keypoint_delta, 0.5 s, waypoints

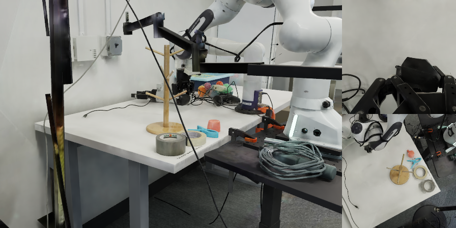R 65 334 1589, 0 100 -1, -74 0 -67, 60. Camera 391, 0 25 97, 100 -1 0

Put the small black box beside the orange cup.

R602499368452500484550500515
